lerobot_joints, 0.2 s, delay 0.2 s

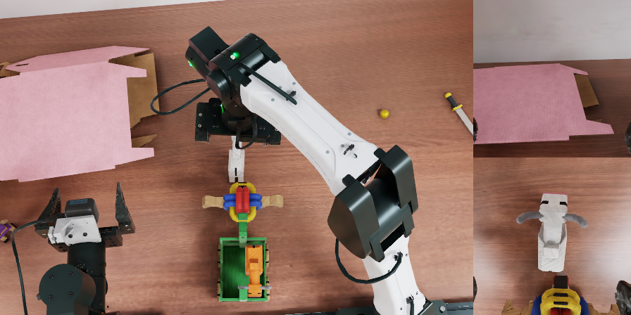R joints 35 125 119 -83 -4 42, 337 10 157, -4 6 -100, -10 -99 -5, 96. L joints 5 2 1 -5 2 4, 243 265 191, 99 6 -11, 5 -100 -7, 96. Camera 38 20 909, 33 -1 -94, -7 -100 -1
{"right_j1.pos": 34.9, "right_j2.pos": 125.0, "right_j3.pos": 119.3, "right_j4.pos": -83.4, "right_j5.pos": -4.0, "right_j6.pos": 41.6, "right_grip.pos": 100, "left_j1.pos": 5.1, "left_j2.pos": 1.7, "left_j3.pos": 1.4, "left_j4.pos": -5.5, "left_j5.pos": 1.8, "left_j6.pos": 4.2, "left_grip.pos": 99}

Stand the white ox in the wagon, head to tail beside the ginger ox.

{"right_j1.pos": 35.2, "right_j2.pos": 129.1, "right_j3.pos": 121.2, "right_j4.pos": -84.8, "right_j5.pos": -3.7, "right_j6.pos": 43.0, "right_grip.pos": 54, "left_j1.pos": 5.1, "left_j2.pos": 1.7, "left_j3.pos": 1.4, "left_j4.pos": -5.5, "left_j5.pos": 1.8, "left_j6.pos": 4.2, "left_grip.pos": 99}
